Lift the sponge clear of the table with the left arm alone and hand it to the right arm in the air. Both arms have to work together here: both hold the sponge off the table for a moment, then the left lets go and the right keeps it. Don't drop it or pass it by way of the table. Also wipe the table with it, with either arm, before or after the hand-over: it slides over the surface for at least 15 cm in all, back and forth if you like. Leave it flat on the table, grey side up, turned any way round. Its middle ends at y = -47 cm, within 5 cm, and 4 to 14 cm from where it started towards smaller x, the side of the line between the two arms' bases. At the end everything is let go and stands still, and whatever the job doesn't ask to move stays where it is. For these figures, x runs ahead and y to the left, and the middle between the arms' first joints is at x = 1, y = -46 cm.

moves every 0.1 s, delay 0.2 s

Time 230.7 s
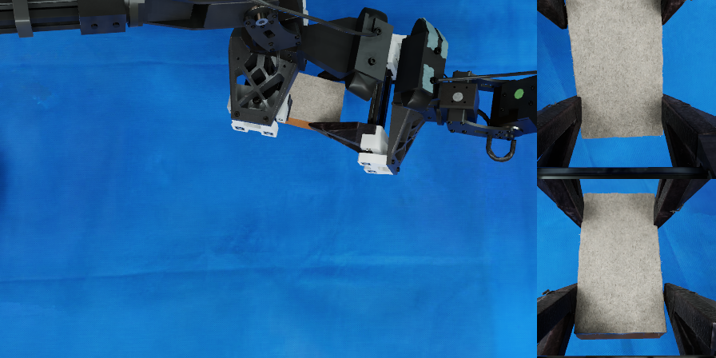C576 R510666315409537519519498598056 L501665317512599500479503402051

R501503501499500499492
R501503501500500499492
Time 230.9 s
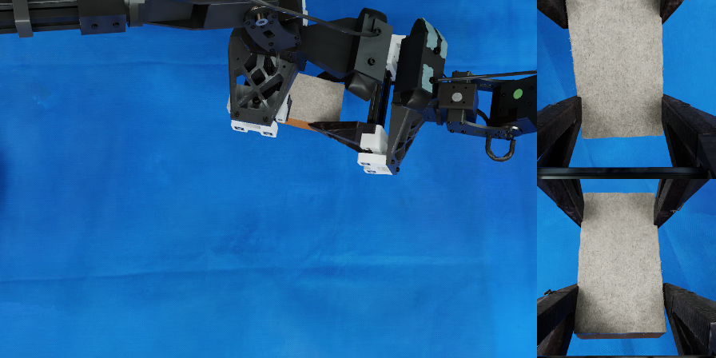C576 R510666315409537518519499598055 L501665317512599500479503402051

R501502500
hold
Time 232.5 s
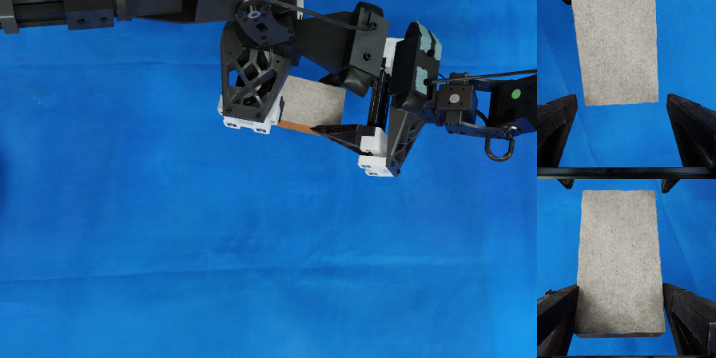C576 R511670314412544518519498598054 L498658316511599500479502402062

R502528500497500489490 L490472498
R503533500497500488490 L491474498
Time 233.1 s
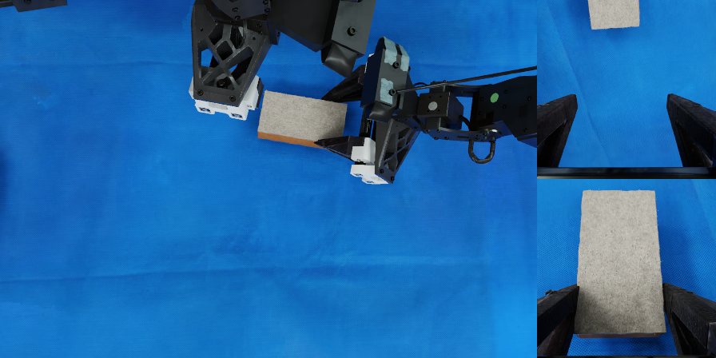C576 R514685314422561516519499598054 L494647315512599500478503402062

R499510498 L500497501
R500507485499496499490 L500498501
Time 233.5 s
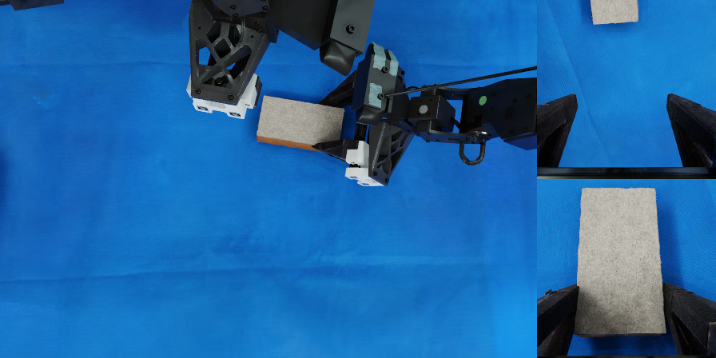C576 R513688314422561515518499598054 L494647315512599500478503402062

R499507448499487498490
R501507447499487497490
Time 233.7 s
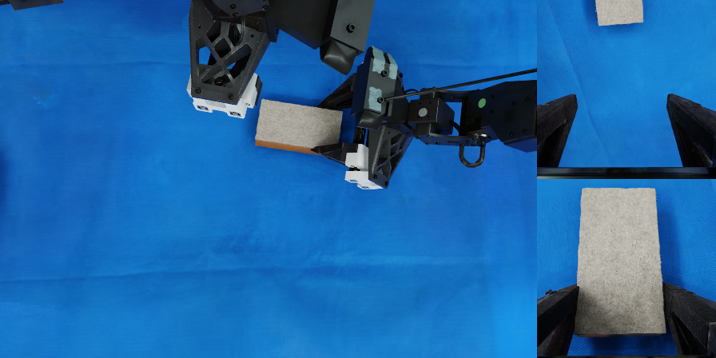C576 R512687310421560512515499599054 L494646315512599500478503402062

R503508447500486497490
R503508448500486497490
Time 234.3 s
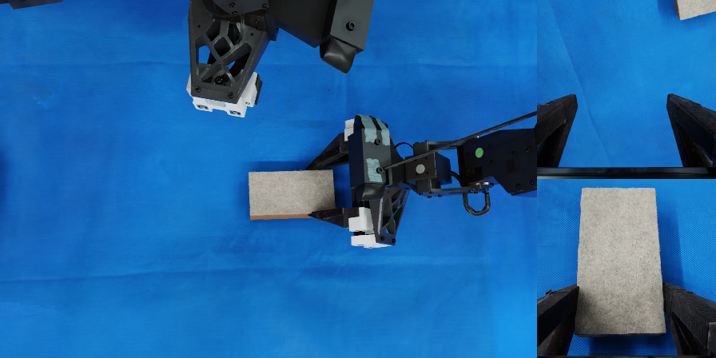C576 R510687288420560497495499600054 L494646315512599500479503402062

R502508450501487497490
R503508452500488497490
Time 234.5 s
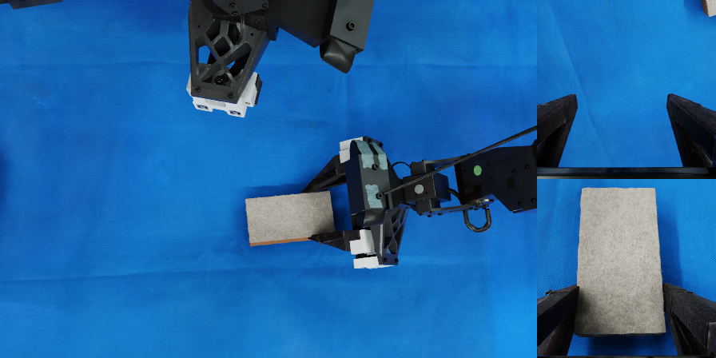C576 R510687280420560491488499599054 L494646315512599500479503402062

R504507470500493497490
R505507489500497497490
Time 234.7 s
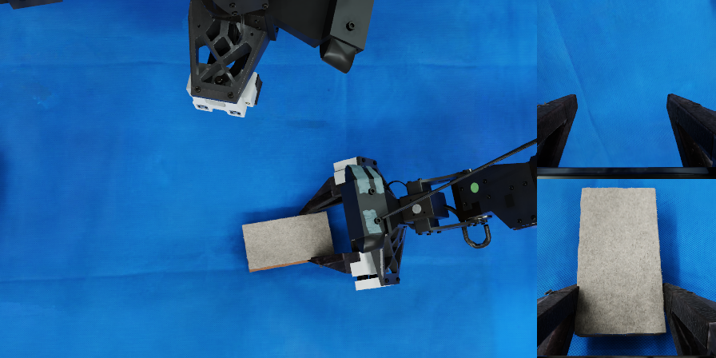C576 R509687273421560486482499598054 L494646315512599500479503402062

R505507512500503497490
R505506528500507497490
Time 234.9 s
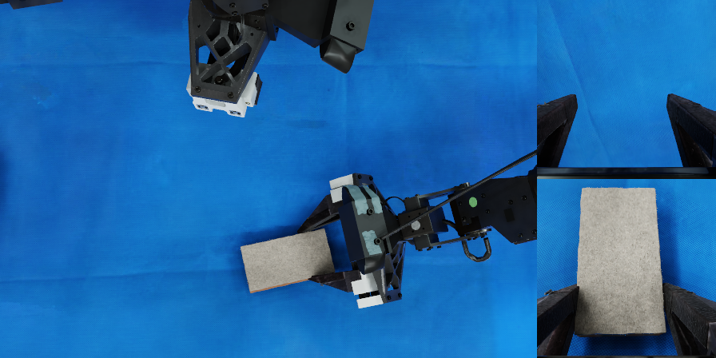C576 R509687271422560485480499598054 L494646315512599500479503402062

R505507530500508497490
R504506541500511497490
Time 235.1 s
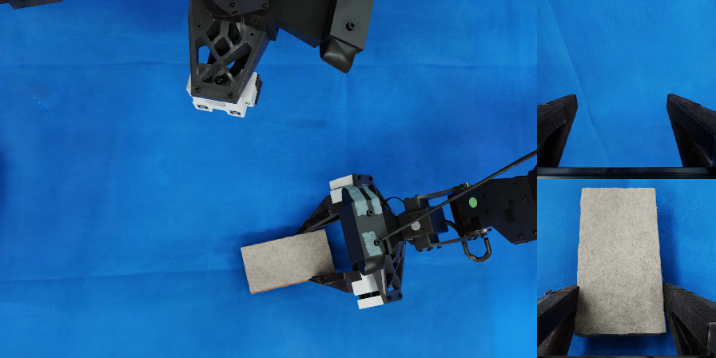C576 R509687271422560485480499598054 L494646315512599500479503402062

R505507547500512497490
R506506541500511497490
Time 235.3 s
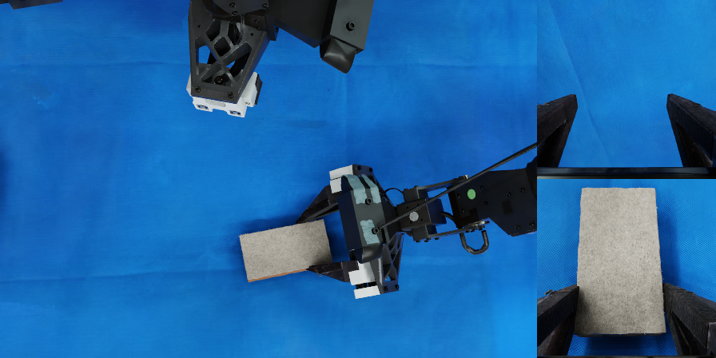C576 R508687276421560488485499599054 L494646315512599500479503402062

R507506535500509497490
R507505527500508497490
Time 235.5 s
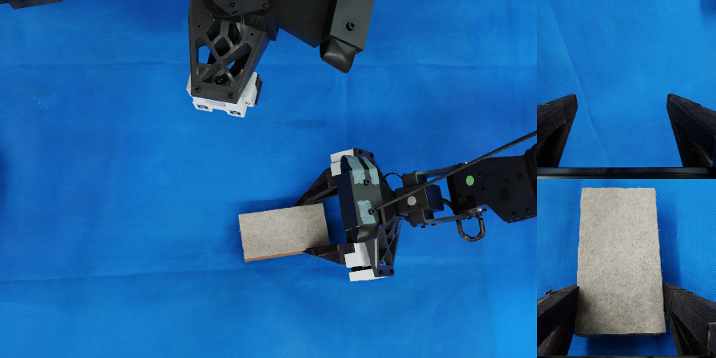C576 R508687283420560493490499600054 L494646315512599500479503402062

R507503521499506497490
R507501517499505497490
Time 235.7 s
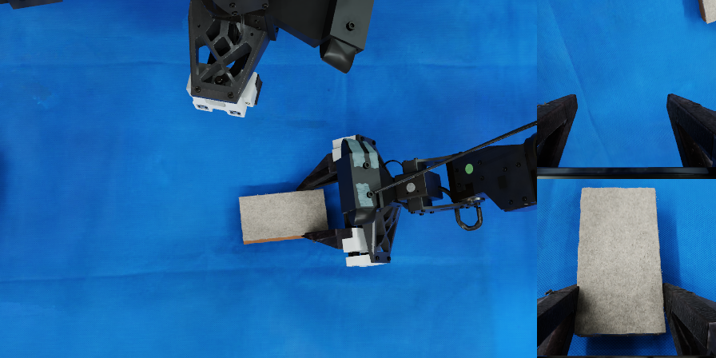C576 R508687285420560495493499600054 L494646315512599500479503402062

R507500512500503497514
R506499509500503498511
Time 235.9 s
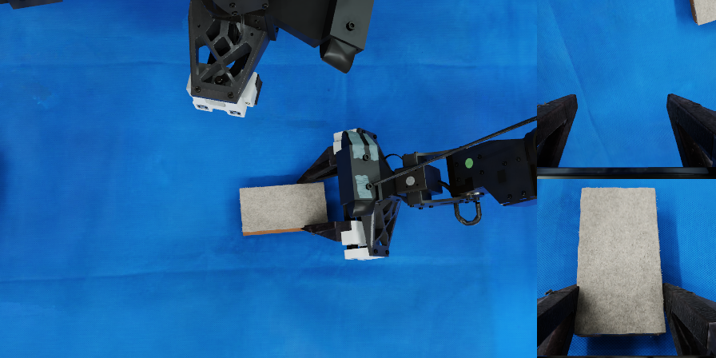C576 R508687288421561497495499600054 L494646315512599500479503402062

R505498506500502499508
R503496504
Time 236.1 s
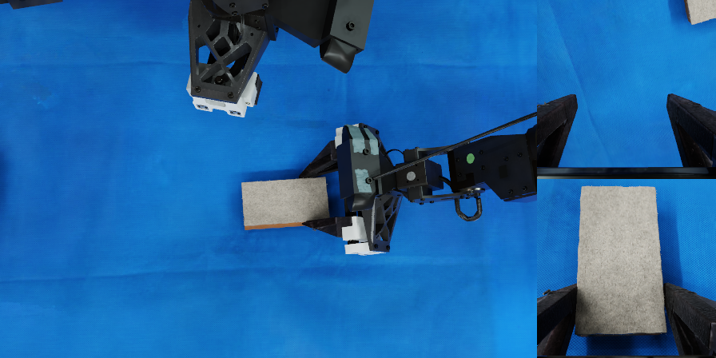C576 R509688289422563498496499600062 L494646315512599500479503402062

R506488502
R510482502
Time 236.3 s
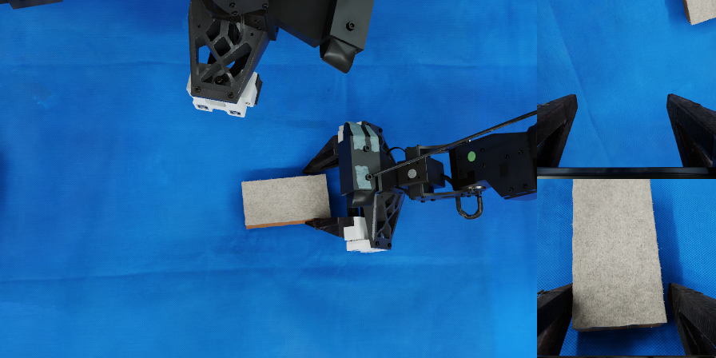C576 R510689290423563498497499600063 L494646315512599500479503402062

R514470502
R516466502
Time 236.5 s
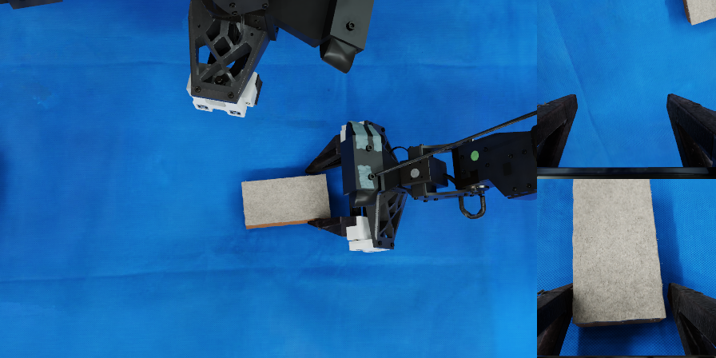C576 R511687290423563498497499600063 L494646315512599500479503402062

R515466502
R510479502
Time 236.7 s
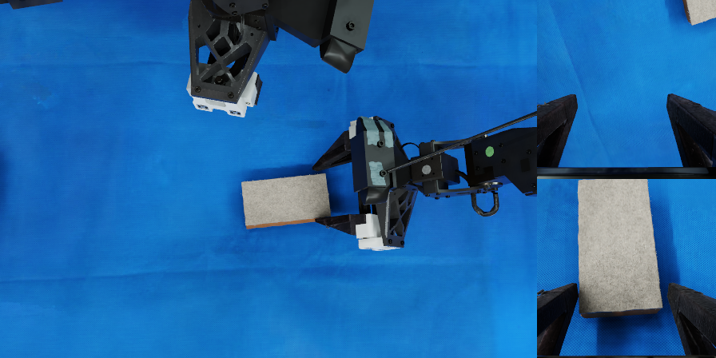C576 R514681290422563498496498600063 L494646315512599500479503402062

R507482502
R506482502
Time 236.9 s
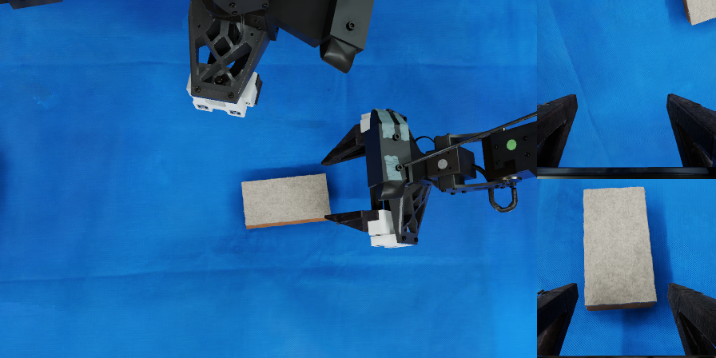C576 R515677290422563498496498600063 L494646315512599500479503402062

R505481502
R504483501
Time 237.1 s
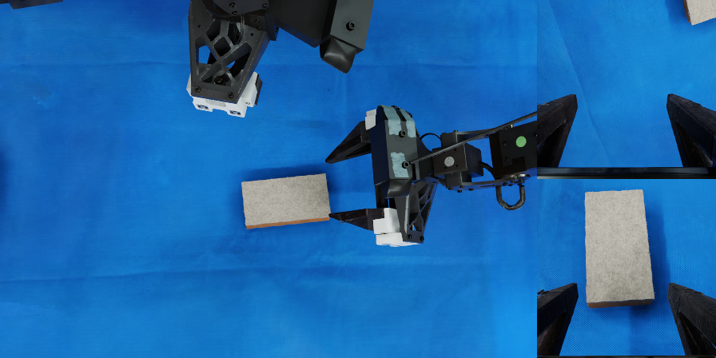C576 R516674290422563498496498600063 L494646315512599500479503402062

R503486502
R503487502
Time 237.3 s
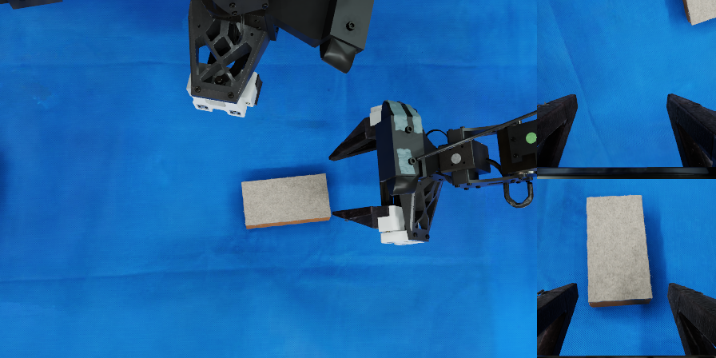C576 R517672290422563498496498600063 L494646315512599500479503402062

R503488502
R502488501
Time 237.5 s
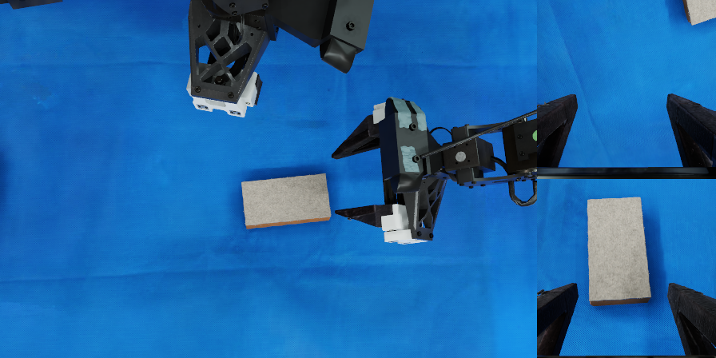C576 R517671290422563498496498600063 L494646315512599500479503402062

R501487501
R501490502
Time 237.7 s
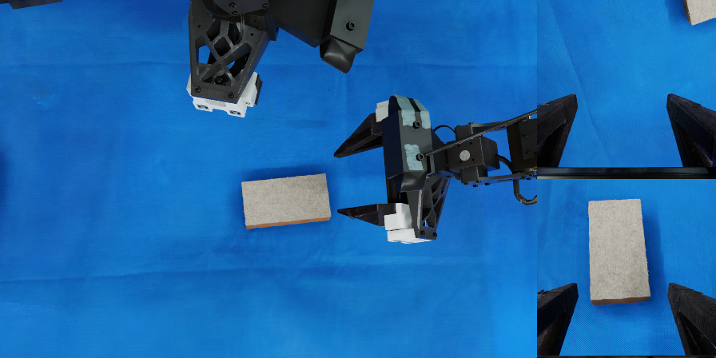C576 R518669290423563498496498600063 L494646315512599500479503402062

R500492502
R499494502
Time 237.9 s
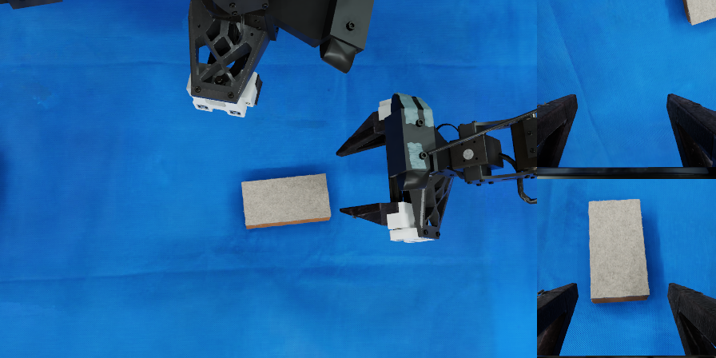C576 R518668290423563498496498600063 L494646315512599500479503402062

R498494502
R499495502
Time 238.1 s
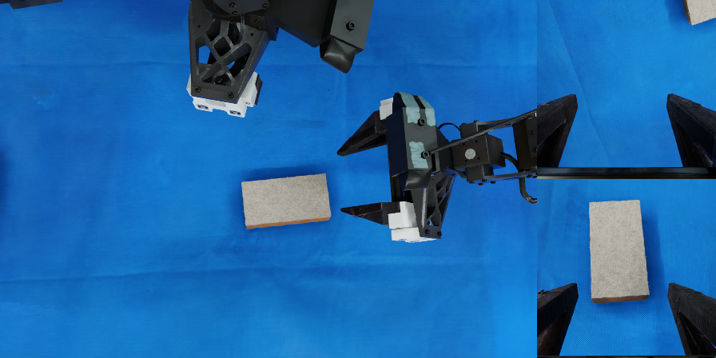C576 R518668290423563498496498600063 L494646315512599500479503402062

R499495501
R499496501
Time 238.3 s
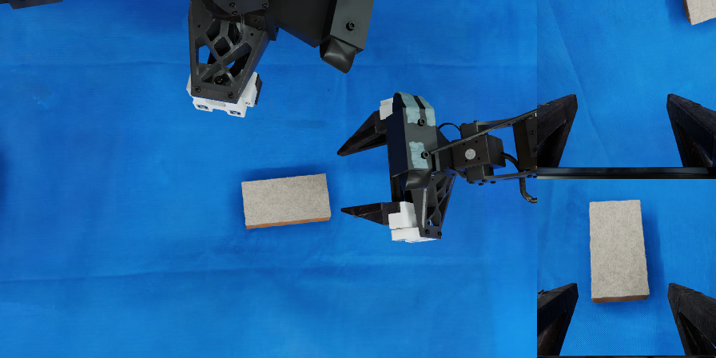C576 R518668290423563498496498600063 L494646315512599500479503402062

R498497501
hold
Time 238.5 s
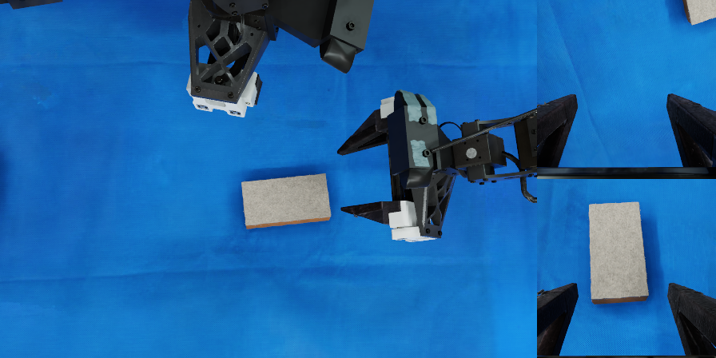C576 R518667290422563499497498600063 L494646315512599500479503402062

hold
hold
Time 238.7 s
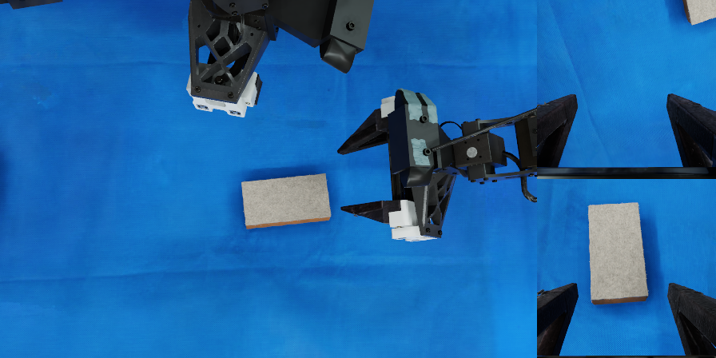C576 R518667290422563499497499600063 L494646315512599500479503402062

hold
hold
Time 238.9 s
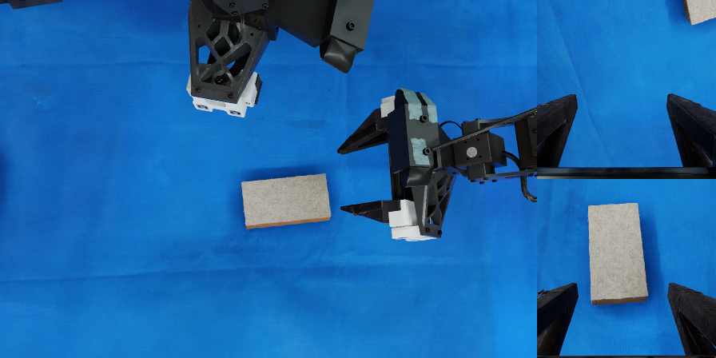C576 R518667290422563499497499600063 L494646315512599500479503402062

hold
hold
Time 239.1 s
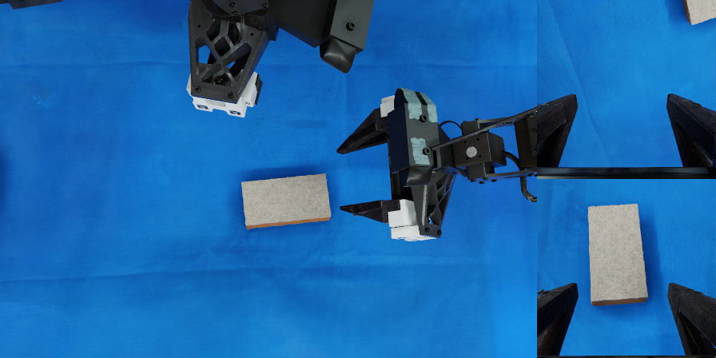C576 R518667290422563499497499600063 L494646315512599500479503402062

hold
hold
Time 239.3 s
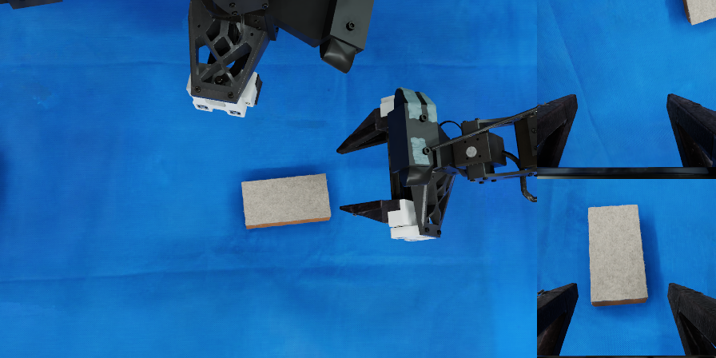C576 R518667290422563499497499600063 L494646315512599500479503402062

hold
hold
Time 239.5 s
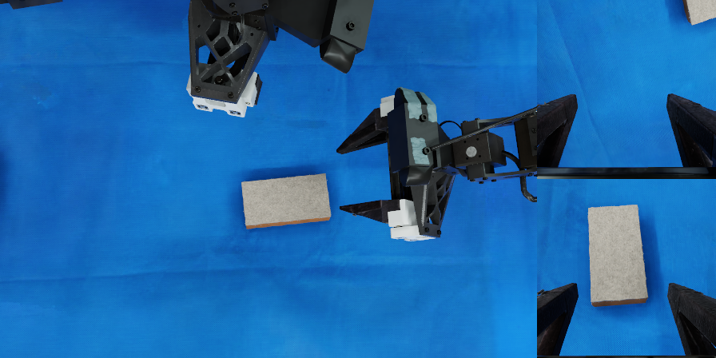C576 R518667290422563499497499600063 L494646315512599500479503402062

hold
hold
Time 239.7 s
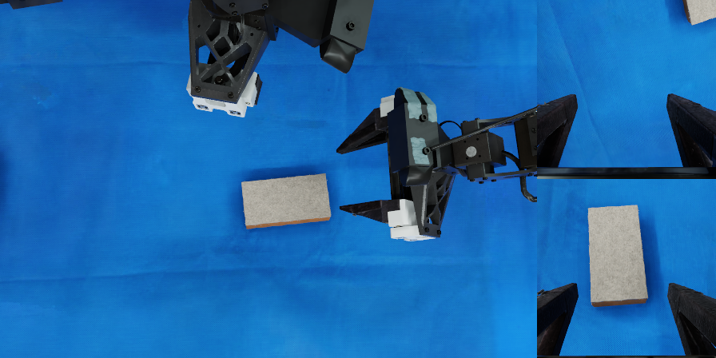C576 R518667290422563499497499600063 L494646315512599500479503402062

done
